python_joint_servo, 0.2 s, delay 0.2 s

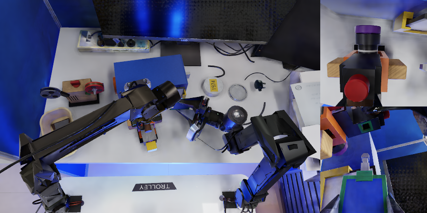R joints 12 105 20 85 -54 -78, 302 -98 117, 40 92 -2, 23 -8 97, 48. L joints -55 106 98 -75 -16 -68, 256 24 144, 26 6 -96, 24 -97 0, 22. Camera 7 -2 856, 37 -3 -93, -2 -100 3
right.servo_j([0.218, 1.829, 0.346, 1.479, -0.937, -1.363])
right.gripper.move(0.048)
left.servo_j([-0.964, 1.858, 1.718, -1.302, -0.281, -1.191])
left.gripper.move(0.022)

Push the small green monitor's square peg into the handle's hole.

right.servo_j([0.258, 1.853, 0.402, 1.485, -0.986, -1.488])
right.gripper.move(0.004)
left.gripper.move(0.000)
